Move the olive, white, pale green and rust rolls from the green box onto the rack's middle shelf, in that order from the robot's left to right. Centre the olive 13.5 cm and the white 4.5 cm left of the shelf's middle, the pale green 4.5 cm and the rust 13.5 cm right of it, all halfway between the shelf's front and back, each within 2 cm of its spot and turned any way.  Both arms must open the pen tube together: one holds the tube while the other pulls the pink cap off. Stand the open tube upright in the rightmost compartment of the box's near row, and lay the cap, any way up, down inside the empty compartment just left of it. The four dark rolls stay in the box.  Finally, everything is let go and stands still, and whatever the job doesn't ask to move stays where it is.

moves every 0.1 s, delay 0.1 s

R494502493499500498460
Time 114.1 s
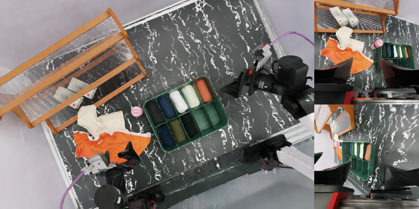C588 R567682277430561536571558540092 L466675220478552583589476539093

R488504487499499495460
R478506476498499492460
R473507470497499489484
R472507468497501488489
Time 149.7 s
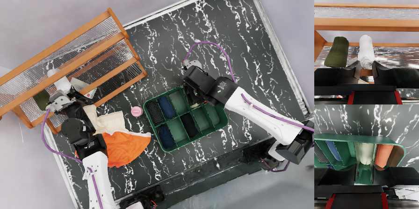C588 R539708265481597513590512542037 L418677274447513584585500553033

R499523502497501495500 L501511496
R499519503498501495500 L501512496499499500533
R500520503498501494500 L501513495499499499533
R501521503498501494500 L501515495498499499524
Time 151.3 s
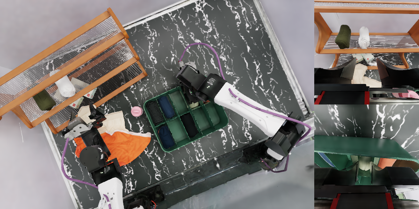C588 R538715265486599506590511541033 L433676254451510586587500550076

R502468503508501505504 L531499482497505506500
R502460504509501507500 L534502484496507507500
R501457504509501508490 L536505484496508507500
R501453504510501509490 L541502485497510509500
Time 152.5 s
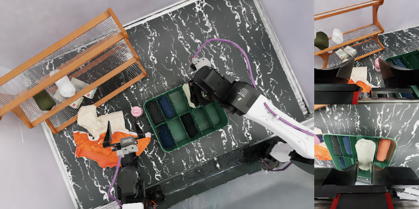C588 R537689265466591522589523540032 L472676244483504598597518516083

R482464496501516511490 L533503489499509511500
R479464494501517511490 L534504489499509511500
R482468495501515510490 L528506490498507510500
R482471495500517510504 L532504490499508510500
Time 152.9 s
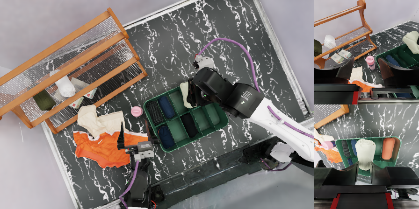C588 R533685264463590525591529530032 L483676242494503600597524505083

R481472495499518510500 L532502489499508510500
R484474497500516509500 L525504490499506509500
R481473496500517509500 L529504489499507510500
R480475496499518509490 L530507489498508511500
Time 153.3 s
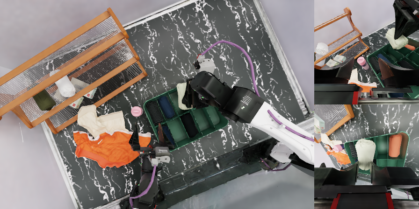C588 R529681262461588527592536517032 L494675240506502600595530494083

R483477498499516508490 L524507491498506510500
R480478497498517508504 L529507496498507510500
R480480497498519508500 L530507502499507510500
R483483498499516507500 L523507504499505509500
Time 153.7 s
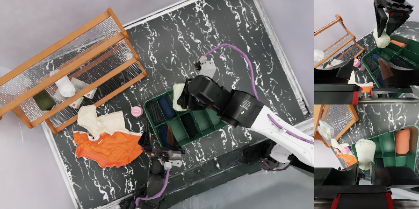C588 R523677261459586530590543502032 L505677238516504599591537484083

R483482497499516507500 L519500513500504507500
R483481498498516508500 L511489522503501504500
R485480500499515507500 L510483531505500502500
R488483499500512506500 L509483533505500501500
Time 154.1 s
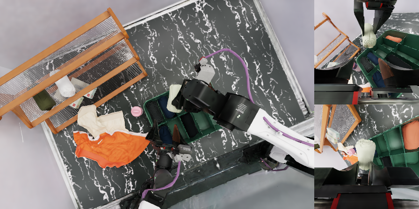C588 R519675260458585532588546492032 L511682241520509598588541478083

R493486500501509504500 L505483526505500501500
R496487501502507503500 L504481523506500500500
R497488501502506502500 L505481520506501500500
R497488501503505502500 L505483519505501501500
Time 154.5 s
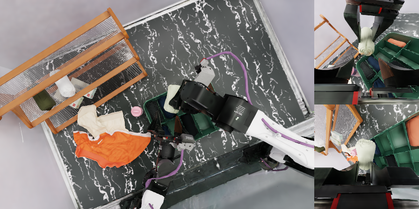C588 R517675259458585533586548485032 L512681250519508598589541480083

R497488501503504502500 L505485517504501501500
R497488501503503502500 L504485514504501501500
R497489501503502502500 L503486511504501501500
R498492501 L503487510504501501500
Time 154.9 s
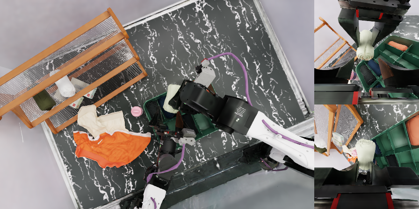C588 R517673260458584535586549484032 L513681253519508598589542480083

R500497501 L503487511504501501500
L503487513503501501500
L503486512503500501500
L502486509503500501500
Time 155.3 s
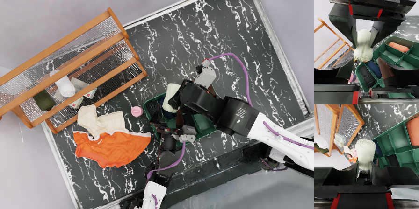C588 R516672260458583537585550484032 L513680256519508598589541480083

L502488505503501501500
L501490503503501501500
L501491503
L501491503
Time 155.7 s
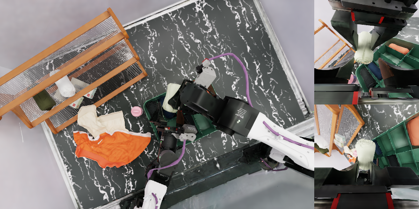C588 R516672260458583537585550484032 L514679257519507598589541480083

L501491503
L501493503
L501495502
hold
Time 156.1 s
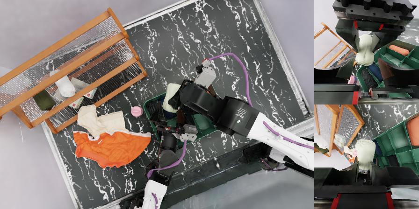C588 R516672260458583537585550484032 L514678257520505598588542480083

hold
hold
hold
L500500500499500500460
L500500501499500500460
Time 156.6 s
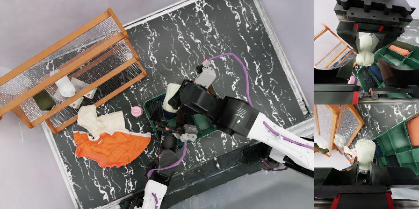C588 R516672260458583537585550484032 L514677257520505598588543480078

L500500501499500500463
L500502501499500500489
L500502500499500500492
R500499499 L500502500
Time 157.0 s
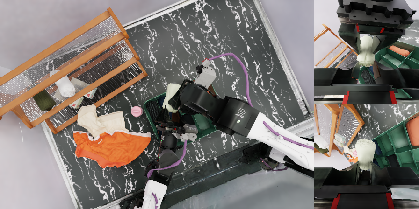C588 R516672260458583537585550484032 L514677258520504598588543480039

R500498499500500500521 L500502500
R500498499500500500521 L500502501
R509492501500499500517 L500502501
R519485502
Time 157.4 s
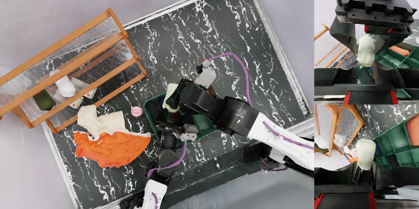C588 R516672260458583537585550484051 L514677258520505598588543480038

R527488504500496497485 L497500500500498499500
R532494506501493494485 L494499500500497499500
R532507509501490491489 L482497500500493496500
R529520507501488488500 L472496500500489494500
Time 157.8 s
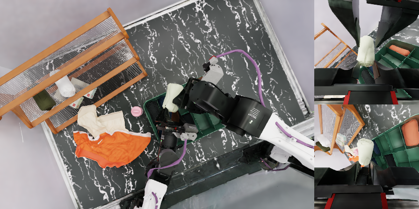C588 R522666262457582537586550488037 L513678258519505598588543480038

R526528504500487487500 L459494500501485491500
R525529503500487487500 L452492499501481488500
R521522502500489490500 L456490497502482489500
R521519504501489491500 L455491495502482488500
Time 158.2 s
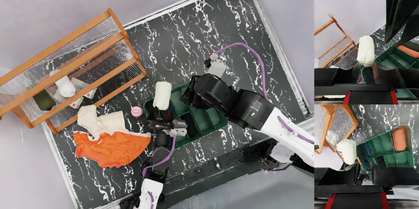C588 R528673263462586533591541498037 L501677260505505600593536493038

R521518504501489491500 L454492494502481488500
R519516504501490492500 L457493494502483488500
R519517505501490492500 L454493494501481488500
R519518505501490491500 L454492495502481487500
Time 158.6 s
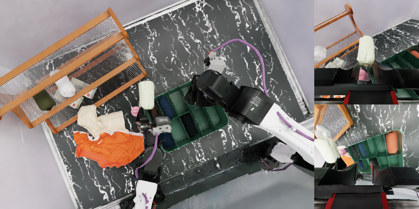C588 R532676265464588532593536505037 L490676260492505600595529506038

R518517504501491492500 L459491495502483488500
R519517505501491492500 L456488496503482488500
R520520505500490492500 L455487496503481488500
R518518505500491493500 L459487496503482489500
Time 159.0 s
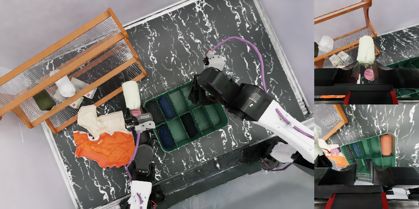C588 R536680266468590530595529513037 L478676260477508597596520521038

R518516506501491493500 L457488498503482489500
R517515506501491493500 L457492501502483489500
R517516506501491493500 L455495503502483489500
R518517506501491493500 L455501510501484490500
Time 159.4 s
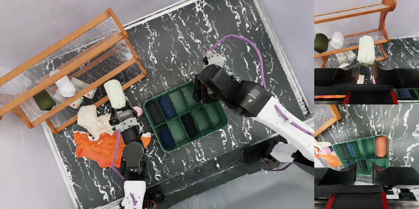C588 R541684268472592529595522522037 L463671262460507592592509539038

R518519506501490493500 L458507515499486491500
R518518506501490493500 L460509519499488492500
R518519507501490492500 L464509524500491494500
R519520508501490492500 L468507527500493495500
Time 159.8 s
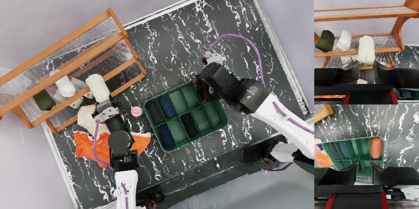C588 R545688269475593528594517529037 L451672267451511587587504549038

R518520507501491492500 L476507526501496496500
R517525505499492491500 L481505524501498497500
R514526505498493491500 L486504520
R512527504498494491500 L489502519
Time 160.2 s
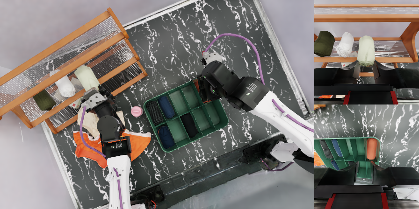C588 R548692270478594526592511538037 L441675276446513583584502554038

R512530504497496491500 L491502516
R512532504496497491500 L494502513
R512529504496498492500 L496501509
R510527504496499492500 L496501508
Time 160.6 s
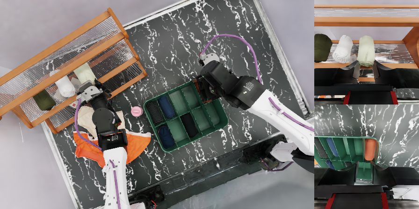C588 R549695271479595525591509541037 L439676280447513584584502554038

R509525503496500493500 L496501507
R508526502496500493500 L495501508
R508527501496500493500 L495502507
R508526501496500493500 L496502507
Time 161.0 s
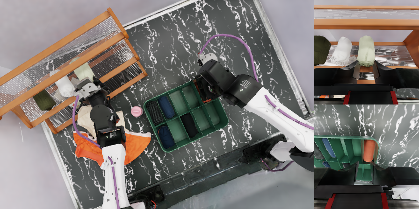C588 R550698271481595523591507542037 L437676283447513584585501553038

R509524501496500493500 L498502504
R509522501496500493500 L499501502
R509519501497500494500
R509517501497501494500
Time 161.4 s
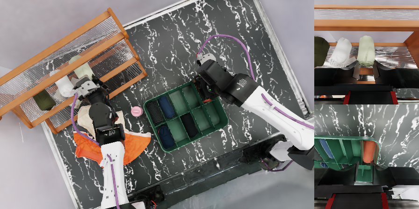C588 R550700271483596522590507542037 L437676284447513584585501553038

R509516501497501495500
R509516501497501495500
R508515500498501495500
R507511500498500496500
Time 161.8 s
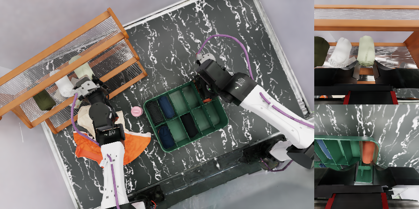C588 R550702272485597521591505542037 L437676284447513584585501553038

R504505499
hold
hold
hold
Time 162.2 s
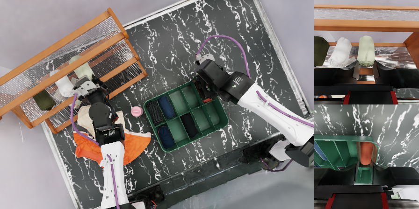C588 R552704272487597520591503542037 L437676284447513584585500553038

R501503500499500499500 L500504501
R502507501498500498500 L501508501
R502515501497500496500 L501511501
R501521500496500495500 L501511500
R500525500495500494500 L501507500
R499525500495500494500 L502504499
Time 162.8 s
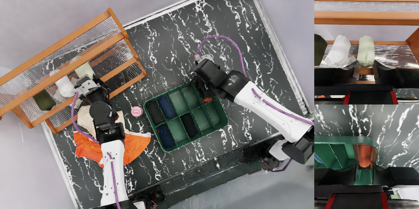C588 R553710272492598516591501542037 L437679285447514584585501553038

R499522500496500495500 L502504499502500501535
R498518501496500496500 L502504498501500501535
R499518500497500496500 L502505498501500501526
R499520500496500496500 L502508497
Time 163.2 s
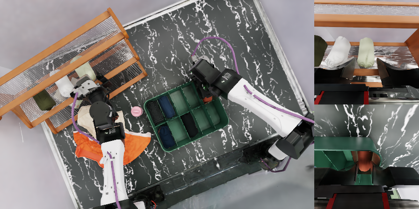C588 R553713272496599513591499542036 L437678285447512584585500553072

R499519500497500497494 L506508492
R499519500497500497494 L509509487
R498517500498500498493 L515506478
R498514500498500498495 L519494472
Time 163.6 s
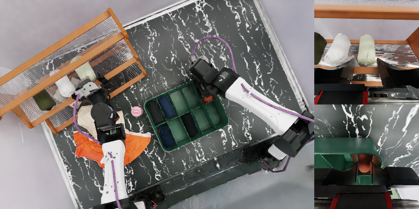C588 R553715272497599512591498542033 L437681283447512584585500553072

R498512500499500499493 L524490464
R498510499499500499493 L526488461
R498505499500500501504 L526487461499500501500
R498499500501500502500 L526487461
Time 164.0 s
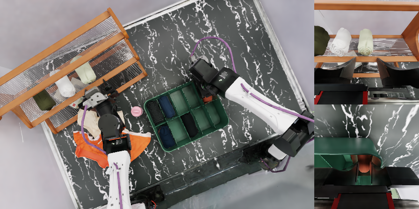C588 R553715272497599512591498542032 L444680275448513585586501552072

R498486499503500505500 L528489462500502503500
R498473499506500507500 L530493462499503504500
R498461499508500510500 L534497463498506505505
R497450500510500512500 L536496466499508508505
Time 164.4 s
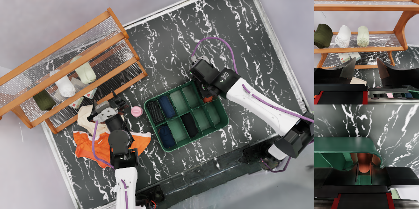C588 R553713271495599514591499542032 L454677264453511587588501547073

R496456501509500511500 L525494476499506507500
R496454501509500511500 L526495479500508509500
R497455500509500511500 L529495480500510510500
R495450499510502513500 L533500478499512511500
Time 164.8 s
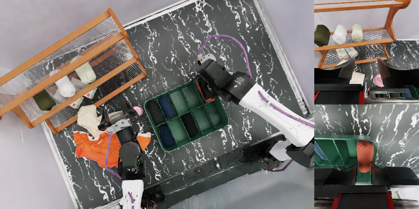C588 R553702272487597522591503542032 L463677257459509591591506540076

R492442497510503515500 L536496480500513511500
R491442496510504515500 L531493485501512510500
R481451493506509515500 L533495484501514511500
R471458490503512515500 L537498482500516511500
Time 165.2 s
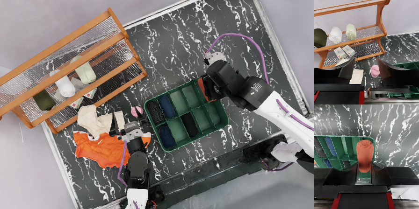C588 R553691271479593529591508541032 L472677253469507595594513530076

R464464489500516514500 L542499479500517512500
R460468486498517514500 L544498479500518513500
R460474486497518513500 L544499479500518513500
R461481487495519511500 L542501479500518513500
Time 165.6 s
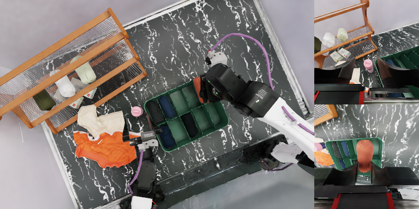C588 R544682269472590533594518530032 L484676247484504599597521514076

R462484487494520511500 L541503479500518513500
R461482487494520511500 L542504479499518514500
R462481487494520512500 L542505481499517514500
R462480487495520512500 L543506483498517514500
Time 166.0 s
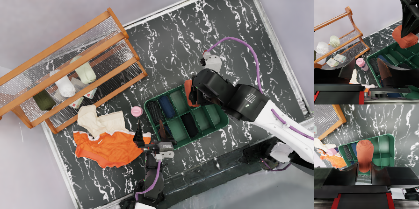C588 R534680266471590533596526514032 L497675242502502600595530498076

R462480487494520512500 L537510494497514513500
R462480486494520511500 L530512504497512512500
R465481488495519511500 L521511516497508509500
R470483488495517510500 L516503524499505506500
